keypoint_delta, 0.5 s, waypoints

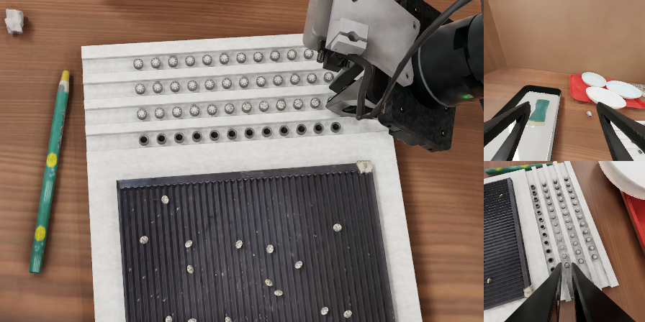R 133 695 296, -57 82 10, 19 1 98, 15. L -254 552 242, -3 9 100, 99 -11 4, 95. Camera 730, 7 94 33, 100 -7 0

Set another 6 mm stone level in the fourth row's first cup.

R450455447556531512564529500 L500500500500499500500499500
